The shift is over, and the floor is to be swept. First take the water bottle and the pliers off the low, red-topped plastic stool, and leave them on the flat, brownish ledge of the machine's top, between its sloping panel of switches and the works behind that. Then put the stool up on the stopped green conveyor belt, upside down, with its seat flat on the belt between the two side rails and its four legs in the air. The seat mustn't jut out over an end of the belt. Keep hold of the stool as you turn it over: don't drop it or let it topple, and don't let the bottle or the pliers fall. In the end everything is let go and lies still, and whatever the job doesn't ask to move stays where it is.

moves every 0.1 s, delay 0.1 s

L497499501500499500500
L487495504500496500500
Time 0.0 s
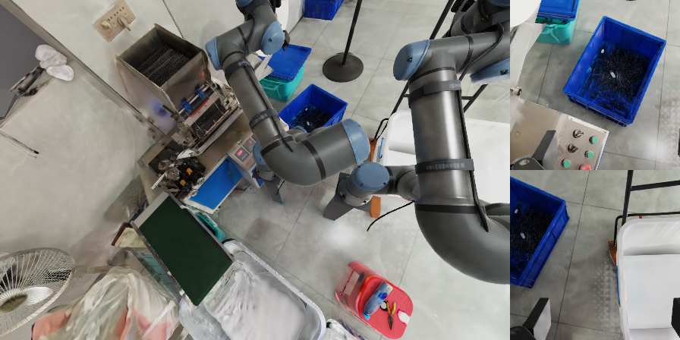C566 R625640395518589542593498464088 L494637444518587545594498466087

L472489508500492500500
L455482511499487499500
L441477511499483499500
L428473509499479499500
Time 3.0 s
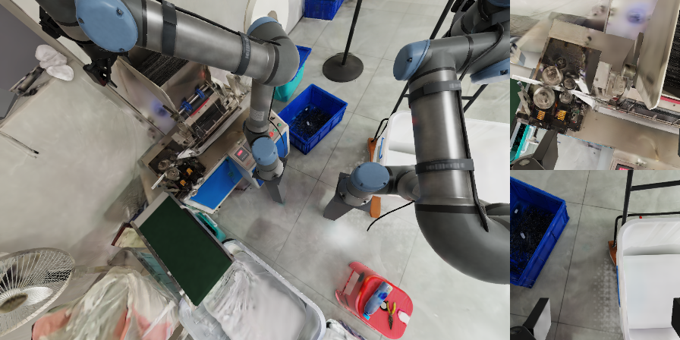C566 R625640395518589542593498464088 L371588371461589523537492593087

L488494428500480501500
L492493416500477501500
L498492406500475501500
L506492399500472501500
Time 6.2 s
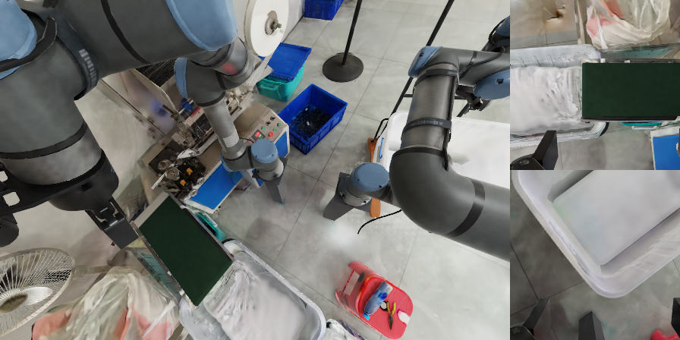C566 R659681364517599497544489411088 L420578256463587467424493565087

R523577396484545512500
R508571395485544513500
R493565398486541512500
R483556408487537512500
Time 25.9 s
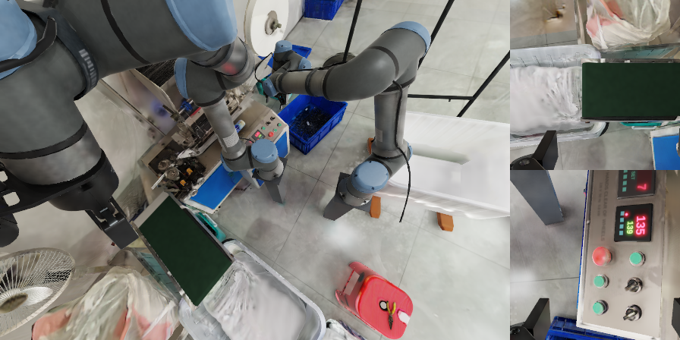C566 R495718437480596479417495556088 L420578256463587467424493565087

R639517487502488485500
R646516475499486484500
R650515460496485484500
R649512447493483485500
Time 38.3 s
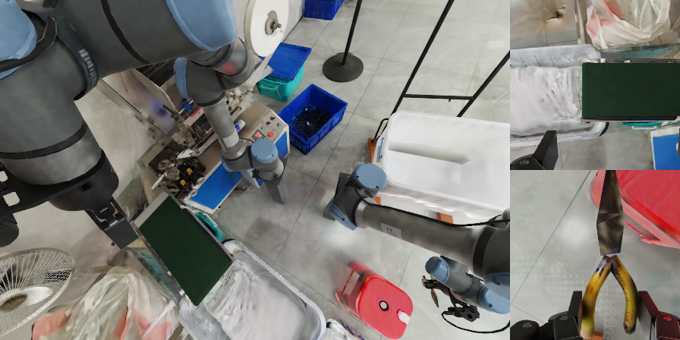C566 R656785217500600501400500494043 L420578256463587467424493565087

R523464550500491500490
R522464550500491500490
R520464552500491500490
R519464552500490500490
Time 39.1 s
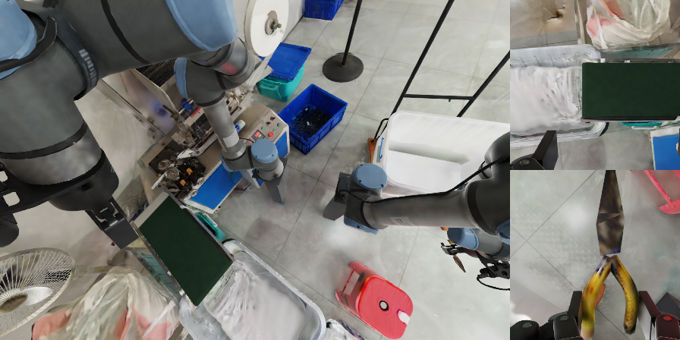C566 R669759255500600502405500470043 L420578256463587467424493565087

R507464555500489499490
R505464555500489500490
R502464555500489500490
R500465555500489500490
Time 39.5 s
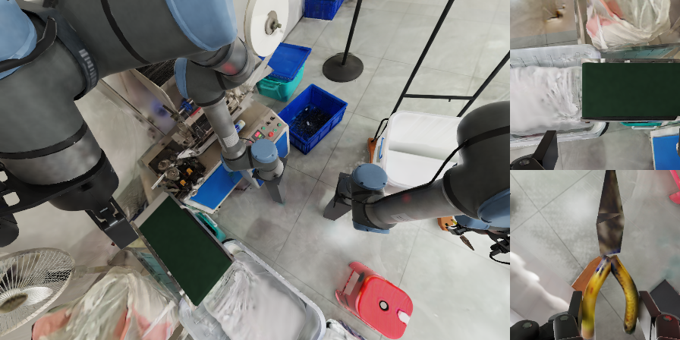C566 R671746276500600502410501457043 L420578256463587467424493565087

R497465554500489500490
R495465555500488500490
R491464555500488500490
R490465555501488500490
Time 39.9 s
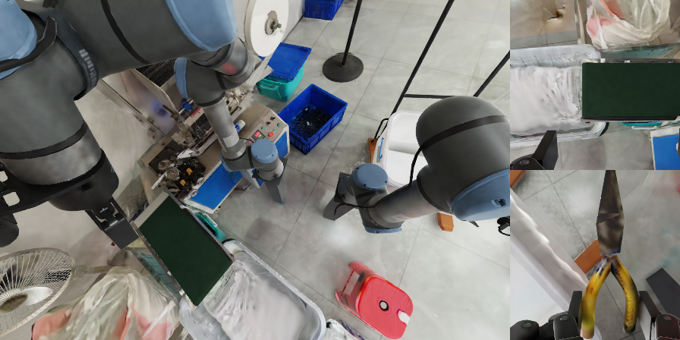C566 R669733296500600502417501444043 L420578256463587467424493565087

R487465553501488500490
R486465553501487499490
R483463552500487499490
R481464552500487500490
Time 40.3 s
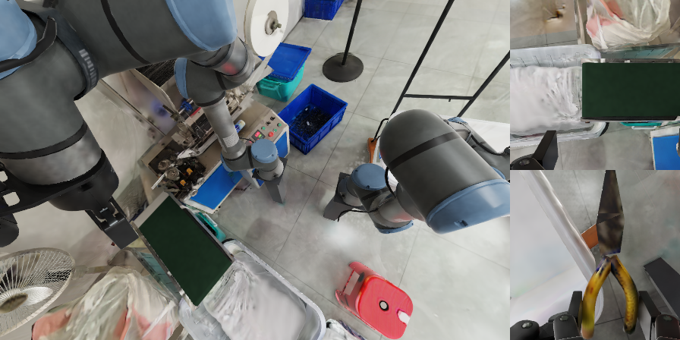C566 R663720315500600503427502431043 L420578256463587467424493565087

R478464551500486500490
R476464550500486500490
R473464548500486499490
R472464547500486499490
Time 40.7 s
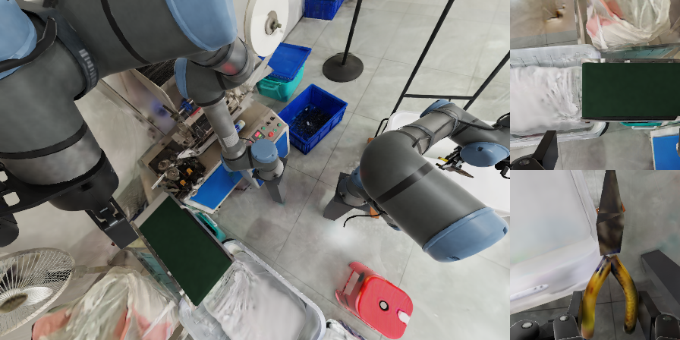C566 R654707334499600503441502420043 L420578256463587467424493565087

R469465544501485499490
R467464544501485500490
R464464541501485500490
R462464541500484500490
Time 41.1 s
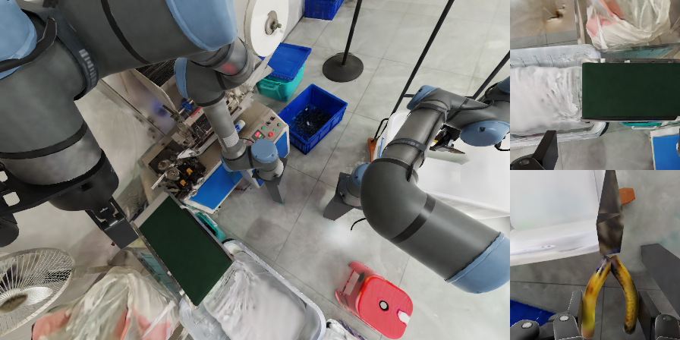C566 R642694350499600503457503410043 L420578256463587467424493565087

R460464538500484500490
R459464537500483500490
R457464533501484499490
R455464531501483499490
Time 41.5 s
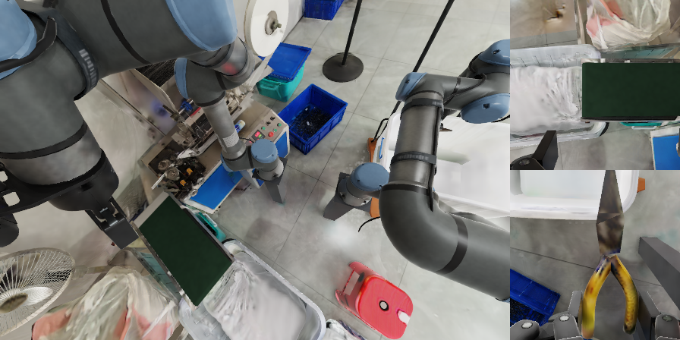C566 R627681363498600503477503403043 L420578256463587467424493565087

R453464528501483499490
R452464527500482500490
R451465524500482500490
R450465522500482500490
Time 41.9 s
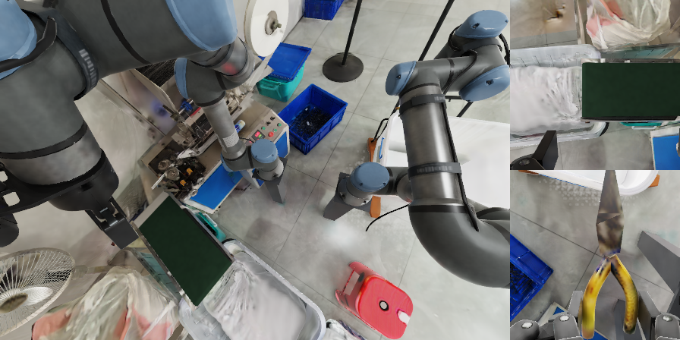C566 R609668373498600504499504400043 L420578256463587467424493565087

R448465519500482500490
R448464517501482499490
R467478510500489499490
R487491504500496500490
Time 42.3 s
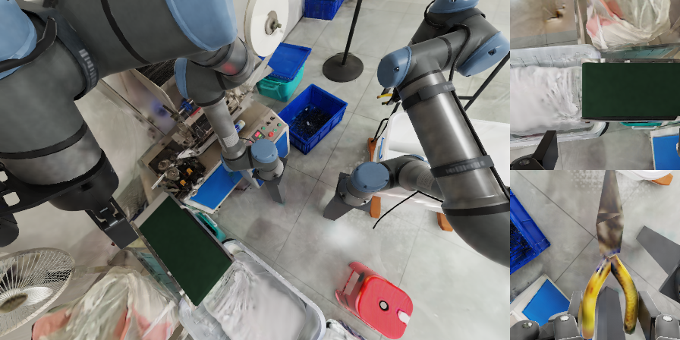C566 R591655379498600504521504402043 L420578256463587467424493565087

hold
hold
hold
hold
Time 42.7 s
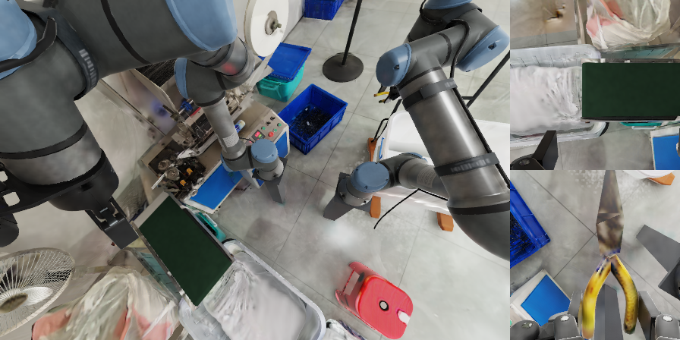C566 R591656379497600503520504402043 L420578256463587467424493565087

R498499504
R494498513500498500490
R487497526500497500490
R478497540500495499490
R468498553500494499490
R459500564501492500490
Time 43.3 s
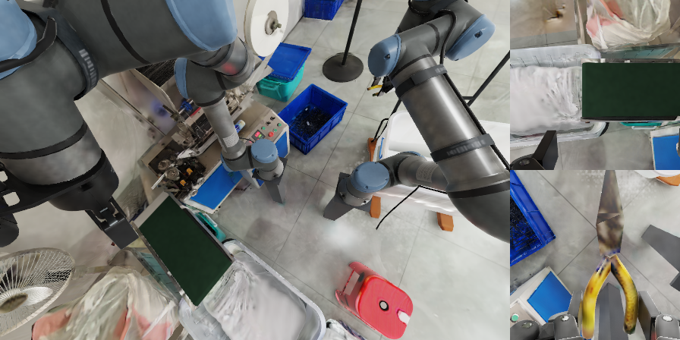C566 R583655392498600503525504403043 L420578256463587467424493565087

R449505573500491500490
R438511580500490500490
R426520584500490500490
R416530585501489500490
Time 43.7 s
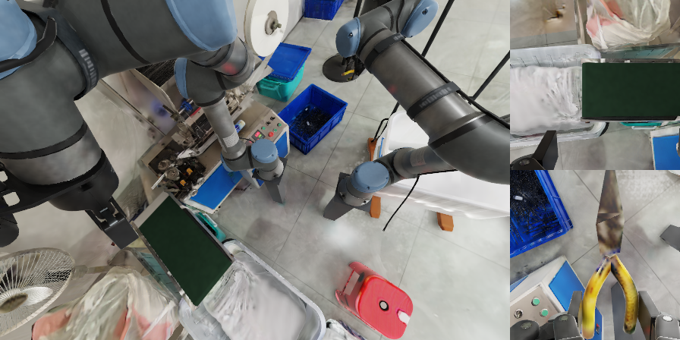C566 R561658420497600504537504407043 L420578256463587467424493565087

R406540583500488500490
R398551579500488499490
R391563572500488500490
R386574562500488500490
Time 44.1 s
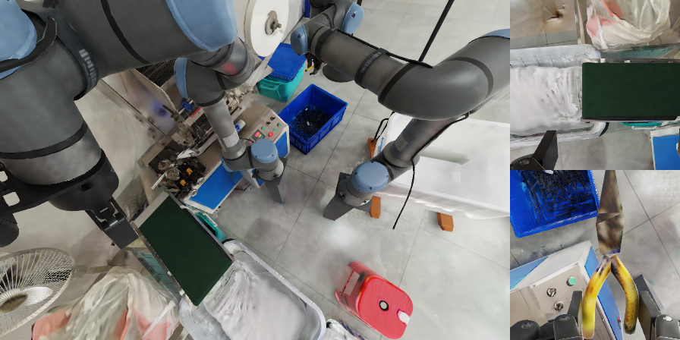C566 R524675449497600504550505414043 L420578256463587467424493565087

R385583551500488500490
R385589539500488499490
R389595527500488499490
R397597515500489500490
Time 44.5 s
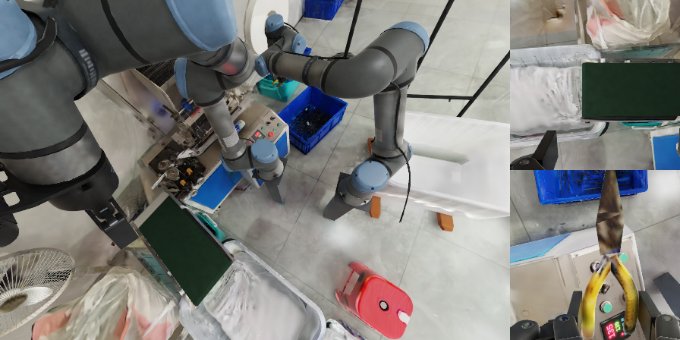C566 R482707464497600503563505422043 L420578256463587467424493565087

R406597505500489500490
R417593497500490500490
R428586492500491500490
R442576488500493500490
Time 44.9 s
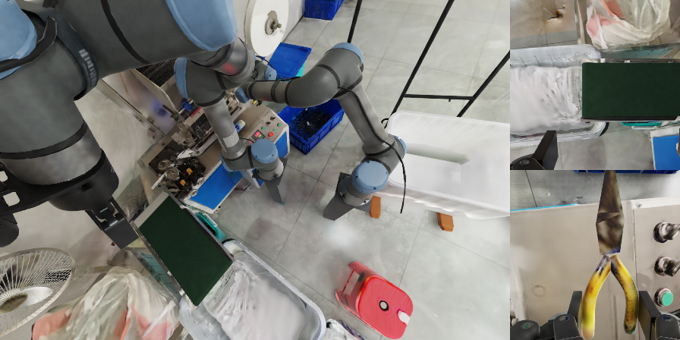C566 R450741464496600503572505431043 L420578256463587467424493565087

R455562487500494500490
R468546489500496500490
R481528493
R492513497
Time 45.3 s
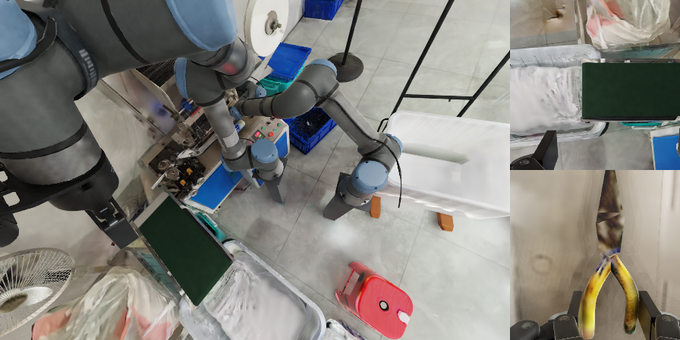C566 R437760459496600503576505435043 L420578256463587467424493565087

R498504499
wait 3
R500501500
R500502500
R500502500
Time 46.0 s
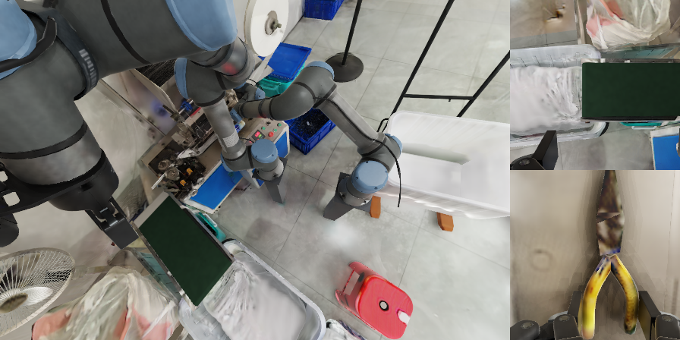C566 R436761459496600503576505435043 L420578256463587467424493565087

R500502500
hold
R500502500
hold
R500502499
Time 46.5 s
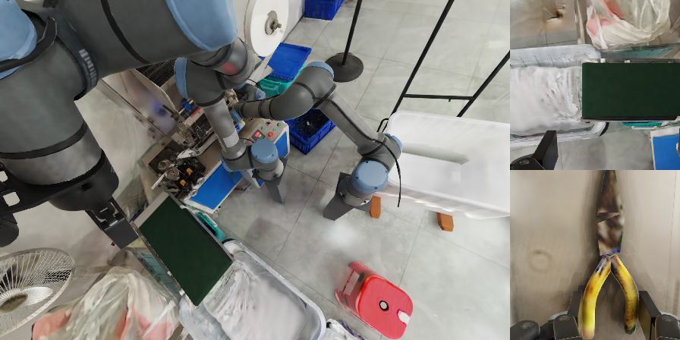C566 R436762459496600503576505435043 L420578256463587467424493565087

hold
R500502500
R501502500
R501502500
R500500500
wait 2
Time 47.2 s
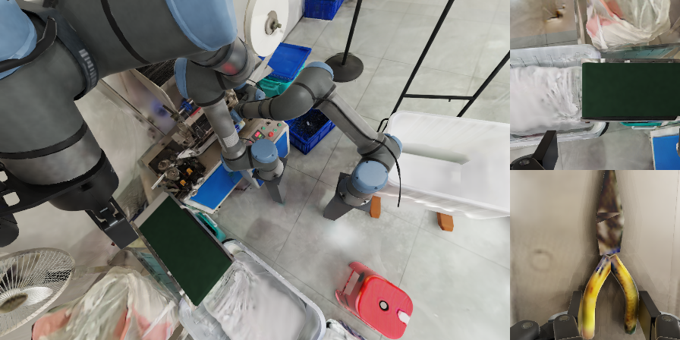C566 R436762459496600503576505435043 L420578256463587467424493565087

hold
R500500500500500500521
R500500500500500500521
R500499500500500500521
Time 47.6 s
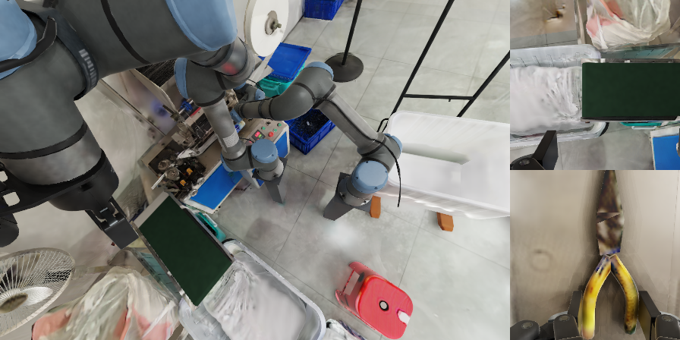C566 R436762459496600503576505435048 L420578256463587467424493565087

R500498500500500500516
R510477495
R519456491
R533446485500500500524
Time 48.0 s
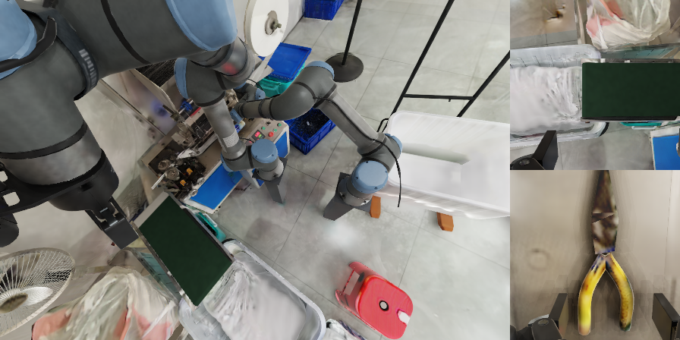C566 R439755457496600503576505435064 L420578256463587467424493565087

R541451483500500501524
R547457480500500501524
R548458480501500501512
R550461482
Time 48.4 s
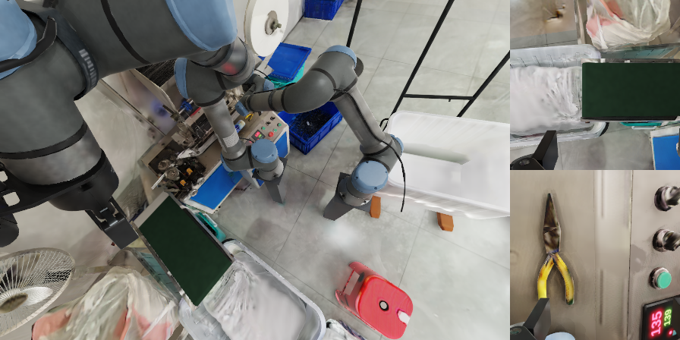C566 R455739451496600503576505435088 L420578256463587467424493565087

R552461485
R552462494
R553462501
R534476504
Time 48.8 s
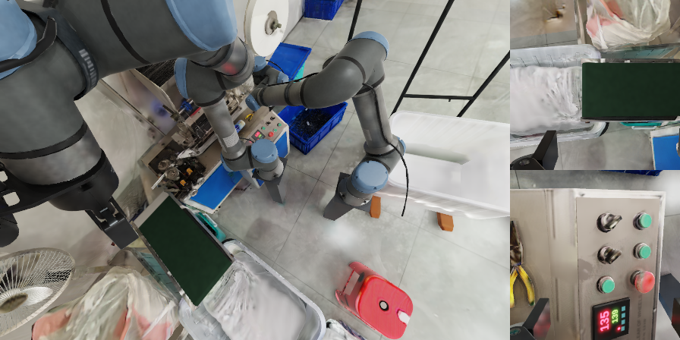C566 R474726448496600503576505435088 L420578256463587467424493565087

R515489502
hold
hold
R511502503500501498500
R544507510499504494500
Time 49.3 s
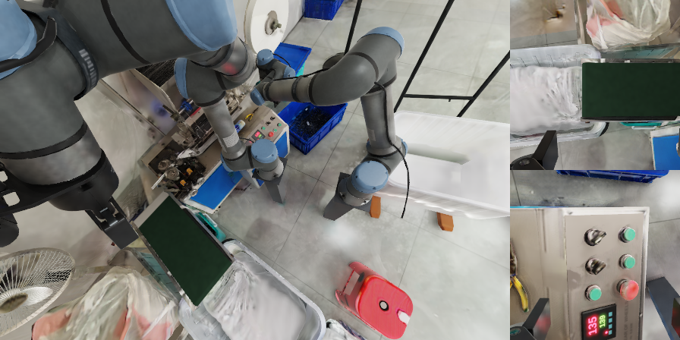C566 R478723449496600503576505435088 L420578256463587467424493565087

R592515517499508488500
R641519516497511482500
R603513509498508487500
R625513499496509484500
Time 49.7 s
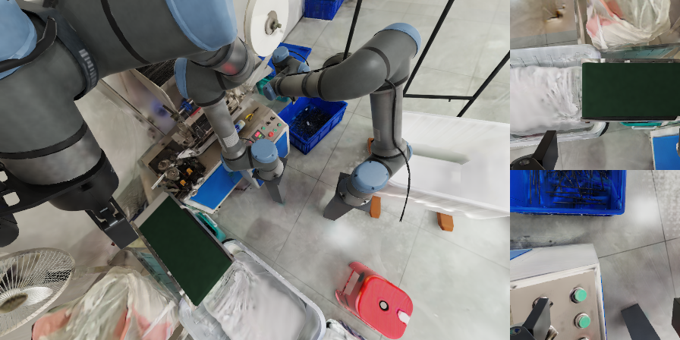C566 R518729455514599500568490427088 L420578256463587467424493565087

R658514482493512480500
R640511483494510482500
R642507464491510482500
R662505438487511480500
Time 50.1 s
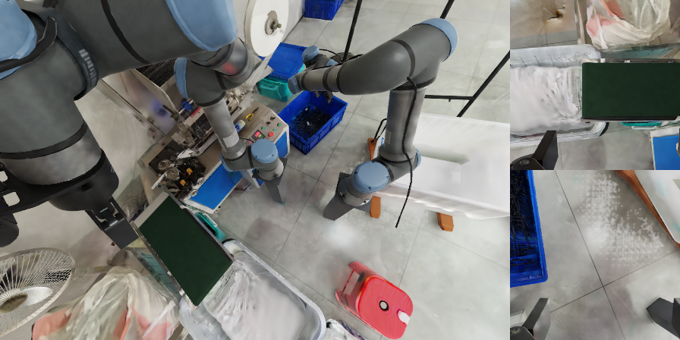C566 R562733450534594491556472422088 L420578256463587467424493565087

R643504443488510483500
R629498427487509484500
R632494402482509484500
R615494412485508486500
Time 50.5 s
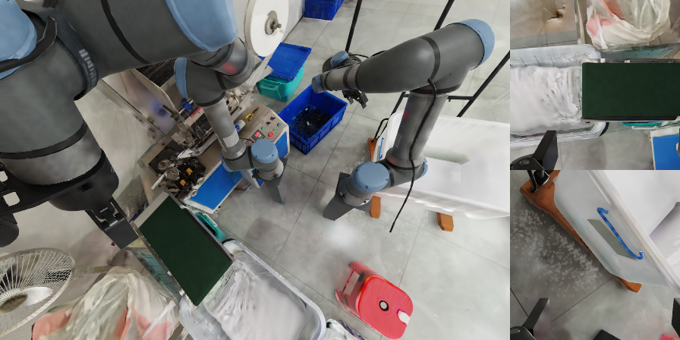C566 R621734421553579468534446423088 L420578256463587467424493565087

R592491409484507490500
R585489397482507491500
R574490408484507492500
R553489419486505494500
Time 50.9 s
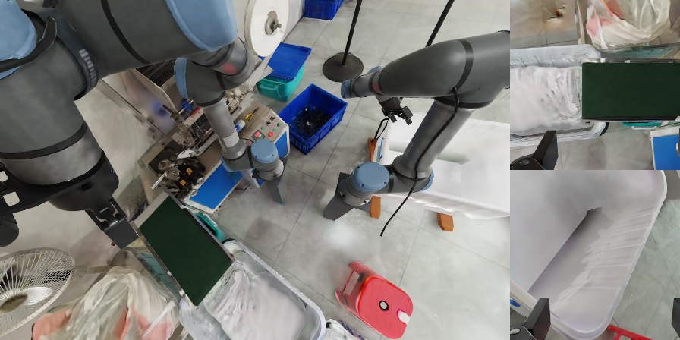C566 R655731386558562447519427435088 L420578256463587467424493565087

R542489421486504496500
R545487408484505496500
R524491445490503498500
R510496476496501499500
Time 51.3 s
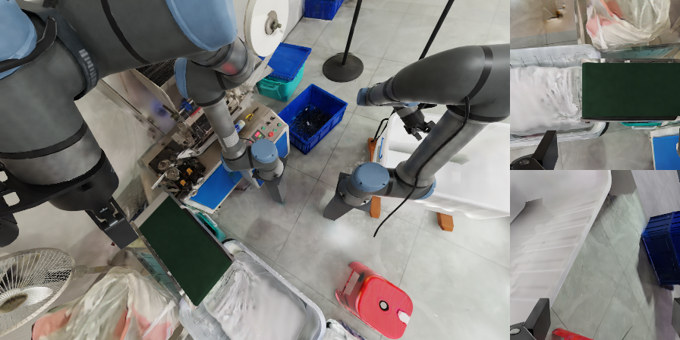C566 R668727360558550435513416447088 L420578256463587467424493565087

R503499494
hold
hold
hold
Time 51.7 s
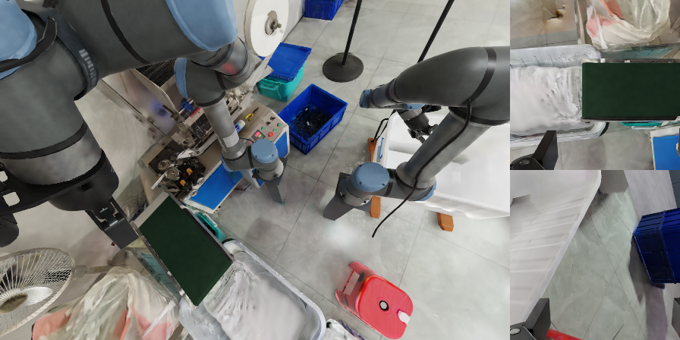C566 R669727359558549435513416447088 L420578256463587467424493565087

R503499498
R511498492498501498500
R522497481496502496500
R534496470494503494500
R543495458492503493500
R550494447490504492500
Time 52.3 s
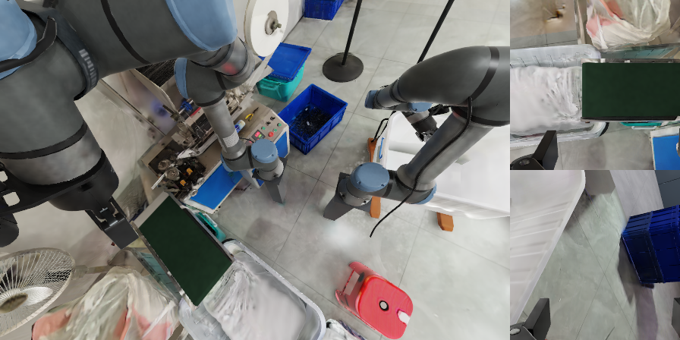C566 R680725349559541430506412453088 L420578256463587467424493565087

R554493436488504492500
R555492425486505492500
R553492416485504493500
R549493407483504494500
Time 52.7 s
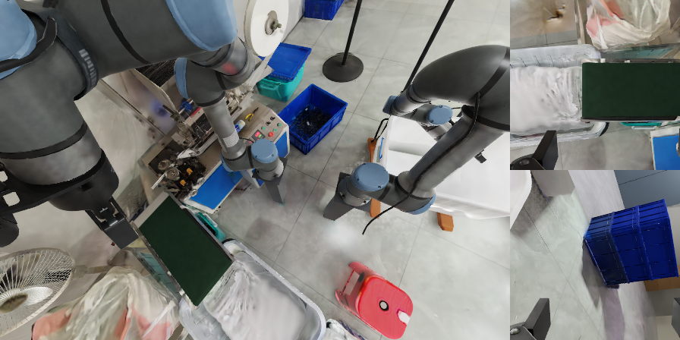C566 R700722323558523422494405468088 L420578256463587467424493565087

R543495400483504496500
R535498393482504498500
R525501390482503500500
R515505388482502502500
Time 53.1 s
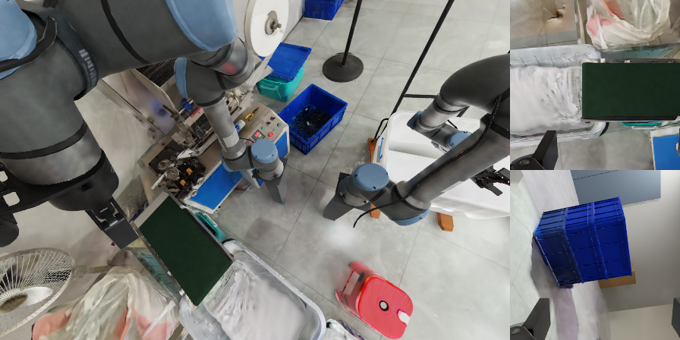C566 R715721286555502417489401490088 L420578256463587467424493565087

R504510388483502504500
R494515391485502506500
R484519395487502508500
R476523401489502509500
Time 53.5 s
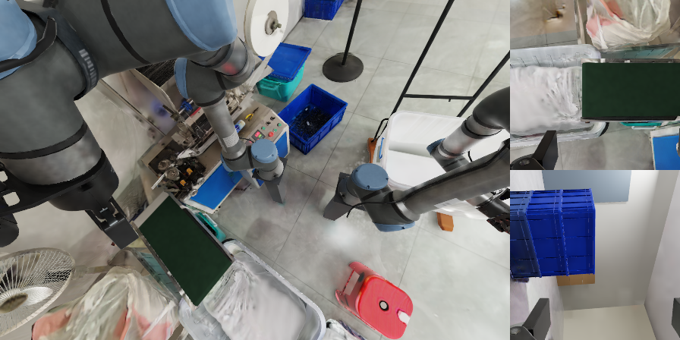C566 R715726245554488416495401511088 L420578256463587467424493565087

R469526408491501509500
R463529417493501509500
R459530427495500509500
R458530437496500509500
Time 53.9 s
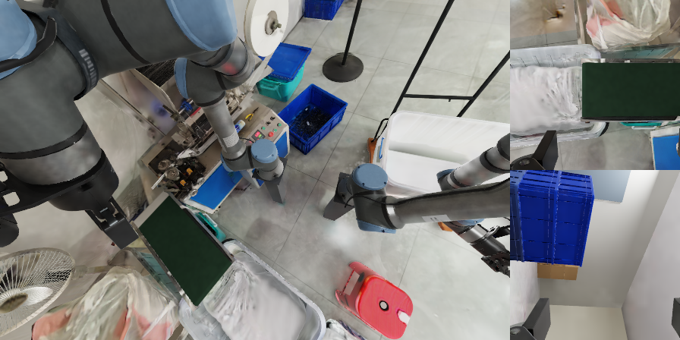C566 R703735214554486417506402521088 L420578256463587467424493565087

R459528448498500508500
R462525458499500507500
R468522468500500505500
R475517478500500504500
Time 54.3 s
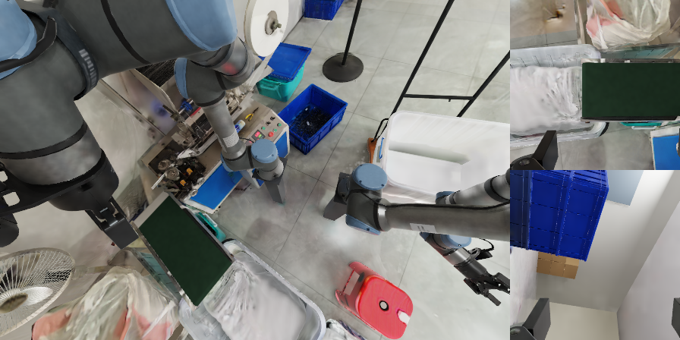C566 R689744197555489417515404523088 L420578256463587467424493565087

R485511487
R493505494
R498503499
R501500500
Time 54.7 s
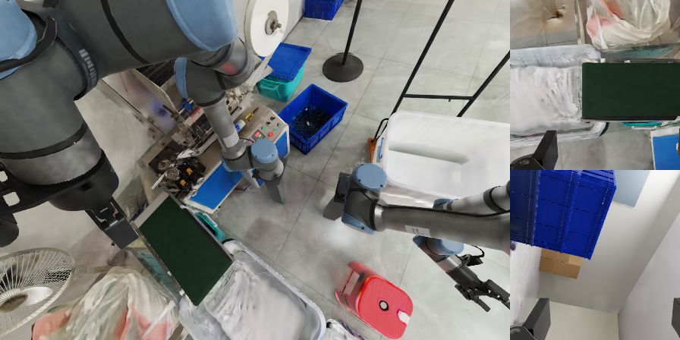C566 R685747193555490417517404523088 L420578256463587467424493565087

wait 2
R501506500500500502500
R503522502499500506500
R506546504499499512500
R507570507499499517500
R504591509498498523500
